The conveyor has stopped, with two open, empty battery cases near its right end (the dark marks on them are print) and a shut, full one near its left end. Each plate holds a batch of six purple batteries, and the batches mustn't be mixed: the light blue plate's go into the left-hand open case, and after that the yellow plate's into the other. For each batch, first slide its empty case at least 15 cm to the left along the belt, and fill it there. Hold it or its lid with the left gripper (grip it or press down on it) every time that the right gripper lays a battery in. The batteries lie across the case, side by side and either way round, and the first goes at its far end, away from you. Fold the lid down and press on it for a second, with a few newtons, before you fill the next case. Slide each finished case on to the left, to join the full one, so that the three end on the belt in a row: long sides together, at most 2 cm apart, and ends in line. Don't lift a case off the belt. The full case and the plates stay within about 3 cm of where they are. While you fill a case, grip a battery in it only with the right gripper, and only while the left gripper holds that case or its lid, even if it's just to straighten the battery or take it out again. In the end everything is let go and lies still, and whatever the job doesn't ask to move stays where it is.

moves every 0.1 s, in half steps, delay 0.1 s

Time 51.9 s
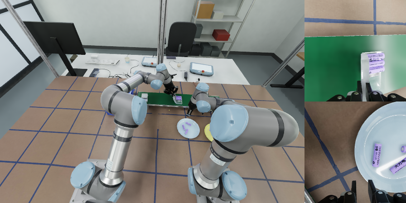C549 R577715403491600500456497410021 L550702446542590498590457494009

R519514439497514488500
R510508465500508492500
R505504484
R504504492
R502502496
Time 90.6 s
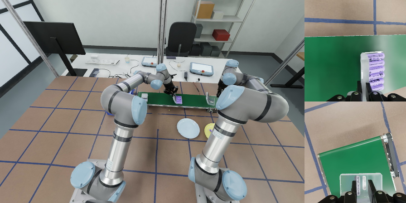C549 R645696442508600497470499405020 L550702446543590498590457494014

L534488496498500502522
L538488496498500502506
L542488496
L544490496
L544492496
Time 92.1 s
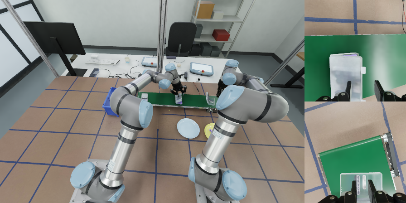C549 R645696442508600497470499405020 L566700445542591497591458495039

L522516499
L520516499
L520516499
L514512499
L514512499
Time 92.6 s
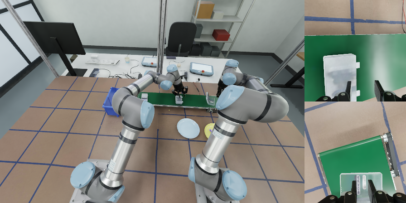C549 R645696442508600497470499405020 L570703445542591497591458495039

L512512499
L510512500
L510512500
L510512500
L508512500
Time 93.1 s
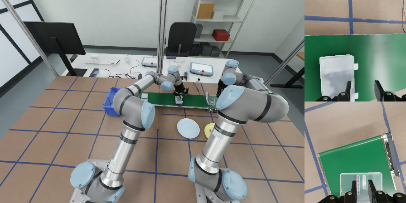C549 R645696442508600497470499405020 L571704445542591497591458495039

L508512500
L506508500
L506508500
L506508500
L506508500
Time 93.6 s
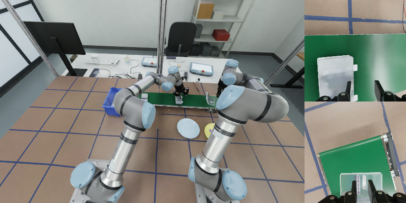C549 R645696442508600497470499405020 L572705445542591497591458495039

L504510500
L504510500
L504510500
L504508500
L504508498
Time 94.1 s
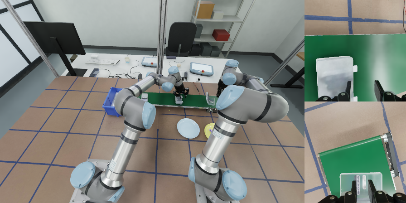C549 R645696442508600497470499405020 L573706445542591497591458495039

L502508498
L502508500
L502508500
L502510498
L502508498
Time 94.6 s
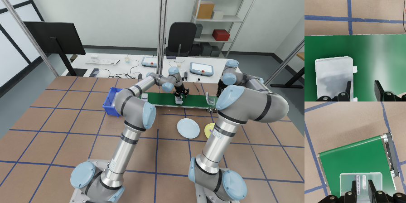C549 R645696442508600497470499405020 L573707445542591497591458495039

L500508498
L500506498
L500506498
L500506498
L500506498
L500504498
L500504498
L500504498
L500504498
L500504498
L500504498
L500504498
L500504498
L500504498
L500504498
L500504498
L500504498
L500504498
L500504498
L500504498
L500496498498494500500
L500488498496490500500
L500488498492476502500
L502490498486462505500
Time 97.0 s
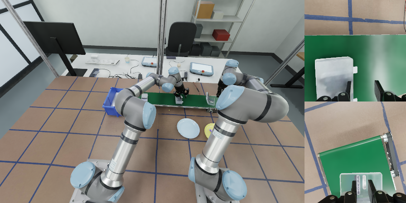C549 R645696442508600497470499405020 L573707445542591498591458497039

L502490498484452507500
L502492500480444507500
L502494500480440507500
L504494502480438507500
R504510498500500498529 L504494502480438507500
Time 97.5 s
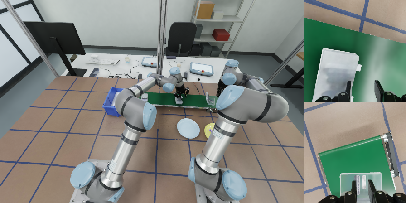C549 R645696442508600497470499405020 L573707444539592499590462522039

R508522496500500498529 L504494502480438507500
R512532495500500498529 L504496502480438507500
R514542493500500498529 L504498502478438507500
R514546493500500498516 L504500502478438507532
R514548493 L504500502478438507532
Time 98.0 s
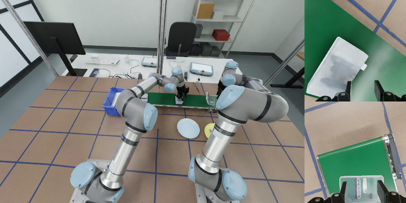C549 R646699442509600497470500405049 L574707444535594501579469554039

R514548491 L502500502478438507532
R516548491 L502500502478438507532
R516548491 L502500502478438507520
R516548491 L504500500478438507505
R514550493 L504498500480438509500
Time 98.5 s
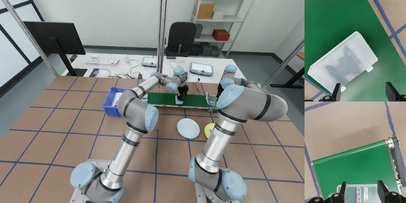C549 R648706441509600497470500405049 L574708444531595501558480579071

R510550496 L504498500480438509500
R502546498 L504498500480438509500
R494544500 L504498502478438507500
R480532505498494498500 L504500502478438507500
R470522509498490498500 L504500502478438507500
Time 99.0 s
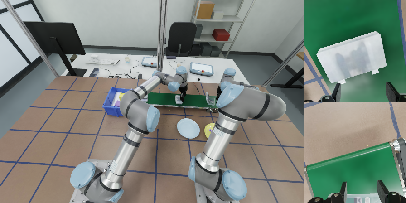C549 R650713441509600497470500405049 L574708444527596500530492595072

R463514514498486500500 L508510500484452505500
R457508516500482500500 L510518500490466504500
R455504518500480500500 L508528500494480502500
R455502518500480500500 L504534502498490502500
R453500518500480500500 L490524502
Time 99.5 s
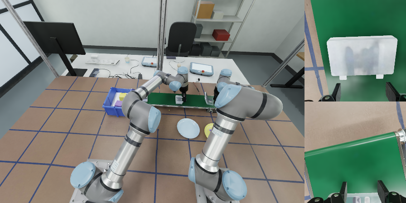C549 R644715442510599497477500403049 L575711444524597498508500600072

R453500516500480502500 L478514503
R453500516500482502500 L466506502500502500500
R451500514500482502500 L456498504
R449500514500484502500 L452490506500504500500
R449502512500484502500 L450492506500506500500
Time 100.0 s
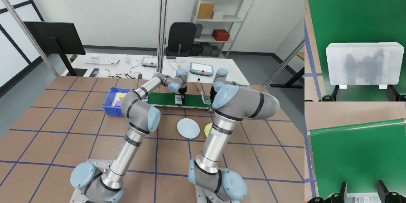C549 R638715445510599498487499401049 L572714444523597498507500600072

R449502512500484502500 L450492506
R448502510500484502500 L448492506
R448500508502486500500 L448492506502504502500
R448500508502486500500 L448492506
R448500506500488500500 L450492506
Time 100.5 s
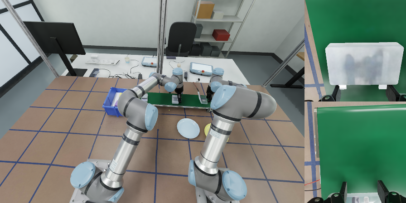C549 R630715446510600499495499400049 L565714444523597497509501600072

R448500504500488502500 L448492508
R450498504500490502500 L448492508502502500500
R450498502500490502500 L448492508
R448498502500490502500 L448492508500502502500
R448498500500492502500 L450492508
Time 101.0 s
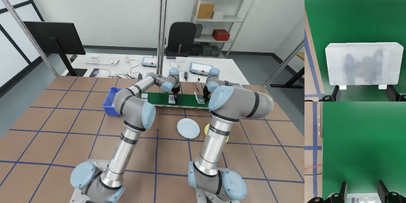C549 R624715447510600500500500400049 L558714445522597497510500599072

R448498500500492502500 L450492508
R448498500500494502500 L448492508
R448498498500494502500 L448492508
R448498498 L448492510
R446498499 L448492510
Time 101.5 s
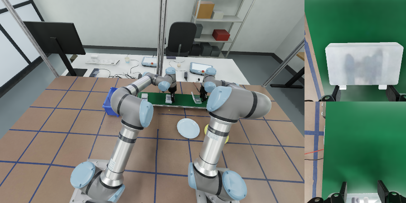C549 R617715447509600500504500400049 L551714445521598497511501599072

R446498497500496500500 L448492510502498502500
R446498497 L450492508
R448498496 L450492508
R448498496 L448492508
R450498496 L448492510502496502500
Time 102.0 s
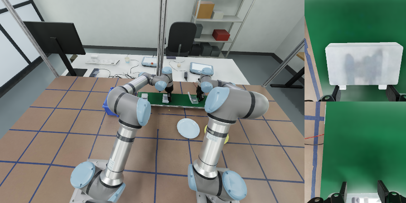C549 R608715447509600500506500400049 L543714446520598497510501599072

R450500494 L448492510
R450500494 L448492510
R450500494500500502500 L448492510502496500500
R450498494 L448492508502496500500
R450498494500502502500 L448492508502494502500
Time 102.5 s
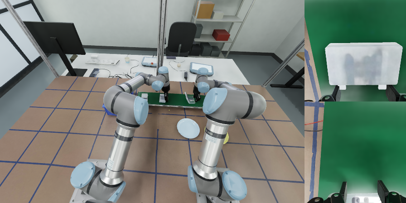C549 R601715447509600500506500400049 L536714447520598498509501600072

R450498494 L450494508502494502500
R448498494500504502500 L450494508500494502500
R448498494500506502500 L448494508500492502500
R448498494500506502500 L448492508500492502500
R448498494500508502500 L448492508502492500500
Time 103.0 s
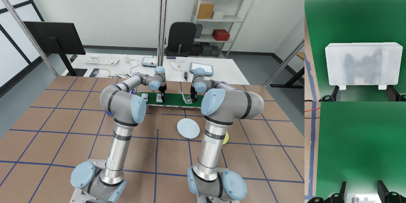C549 R594715446508600500505500400049 L528714448519598498506501600072

R448498496500508502500 L448492508502492500500
R448498496500508502500 L450492508502492500500
R448498496500508502500 L450492508502492502500
R448498496500508502500 L450492508500490502500
R448500496500510500500 L448492506500492502500
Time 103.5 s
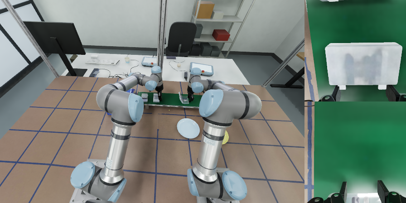C549 R587715446508600500501500400049 L522714449518598499502500600072

R448500496500510500500 L448492506500492502500
R448500498500510500500 L452494504
R450500498500508500500 L456494504
R454500500500506500500 L462494504
R458502500 L468494503
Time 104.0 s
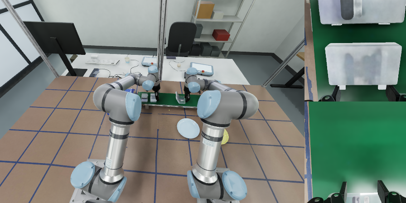C549 R579715445507600499496500400049 L514714449517599499498501600072

R464502500 L476494503
R470502501 L482494503
R476500501 L486494503
R482500501 L490494502
R488500501 L498486504
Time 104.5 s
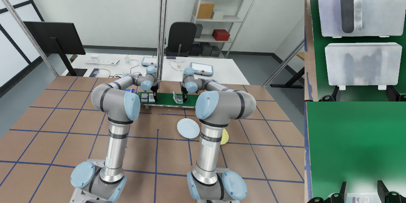C549 R574715445507600499494500400049 L511715449517599499498501600072

R492500500 L506480504
R500494498 L508468504
R508486498 L510458504
R512476497500500502471 L508452504502500504500
R512466499500500504471 L504448504502500508500
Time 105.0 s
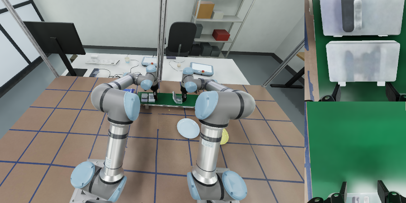C549 R573715445507600499494500400049 L511713449517599499498501600072

R512456501500500510471 L498446502503500516500
R510452502501500516490 L496444502501500524500
R510448502501500520484 L494444502501500528500
R508452500503500520500 L494446502501500528500
R506462500503500516500 L496460502501500522500
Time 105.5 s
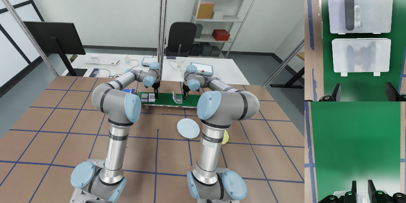C549 R575709445502600499494499400020 L511705449508600500498500600072

R504474500502500510500 L498474502501500514500
R502484500500500506500 L498484502500500508500
R502492498 L500490502
R502494498 L500494502
R502494500 L500494502
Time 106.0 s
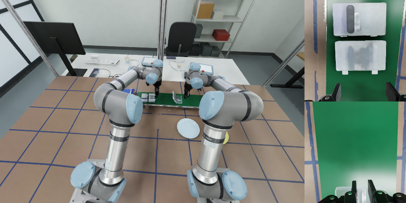C549 R575706445497600499494499400020 L511702449500600500498500600072

R500496500 L500496502
hold
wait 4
R506500496
R525500487502496500500
R553498468502490500500
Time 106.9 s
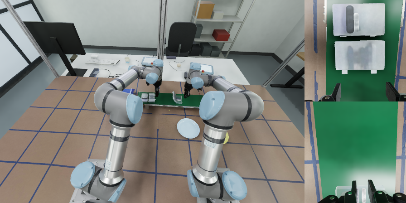C549 R576705445497600500494499400020 L511701450500600500498500600072

R585498444502484500500
R616498418502478498500
R639500391500472498500
R656504367500466498500
R665510340500462498500
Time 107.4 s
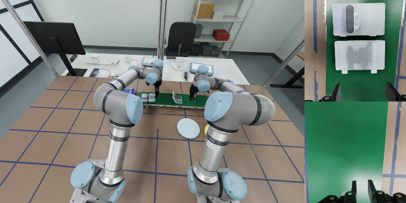C549 R589704436497600500503501400020 L511701449500600500498500600072

R666516318500458498500
R657522300500456496500
R642528289500456496500
R622534286500456496500
R602540287500458496500
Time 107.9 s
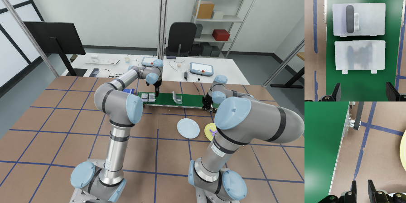C549 R613706410498600500524501403020 L511702449500600500498500600072

R581542298500460498500
R561544313500464498500
R542542338500468498500
R528538367500474498500
R517530403500482498500
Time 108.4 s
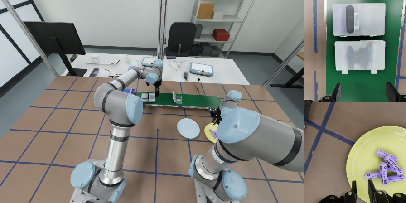C549 R625712381499600500543501410020 L511702449500600500498500600072

R511520435498488498500
R506512462498494498500
R503506480
R502504490
R502502494
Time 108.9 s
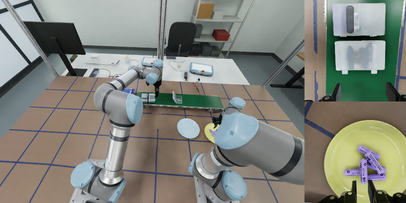C549 R626715371500600500549500413020 L511702449500600500498500600072

R502502496
R502502496
L502498500500502500500
L506498500500508498500
L514498499500516496500
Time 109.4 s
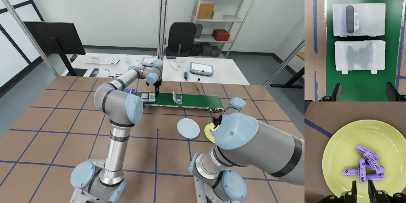C549 R626715371500600499549500413020 L511702449500600500498500600072

L522498499500528492500
L532498497502538490500
L540498496501550486500
L548498496503560484500
L556498493503568482500
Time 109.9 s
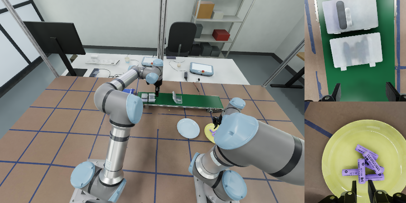C549 R626715370500600499549499413020 L514701449504600500513500599072

L562498491505576480500
L566496491509582478500
L570496491511588475500
L572494491513592475500
L574494489517594475500
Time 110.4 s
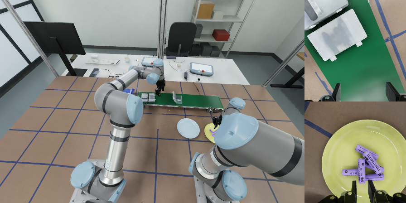C549 R626715370500600499549499413020 L521699449514599500546494589072

L574492489519594475500
L574490489521594475500
L572490489523592475500
L570488489523590475500
L566488489525584477500
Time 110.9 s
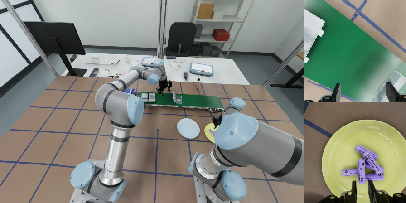C549 R626715370500600499549499413020 L532697448526596499580479556072

L562488489525578477500
L556486491525570479500
L550488492523562481500
L542492490519554485500
L534496490515544487500
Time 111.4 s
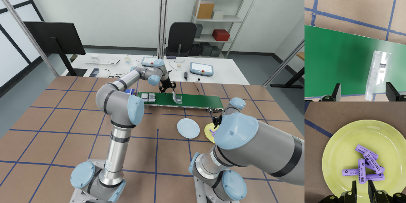C549 R626715371500600499549500413020 L542694446538592498592462513072

L526498493512532491500
L518500495508520494500
L512502497504512496500
L508504498502506498500
L506506498
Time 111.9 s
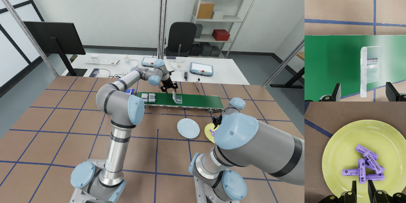C549 R626715371500600499549500413020 L545693446542591498591458496072

L504506498
L504506498
L502504498
hold
hold
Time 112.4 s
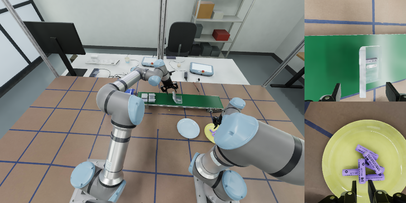C549 R626715371500600499549500413020 L545693445542591497590458495072

hold
hold
R500512500502498498500 L504508504500500500460
R500524498 L510516510500500500460
R500534496504496494500 L517524513500500500460
R498542494504496494500 L521528517
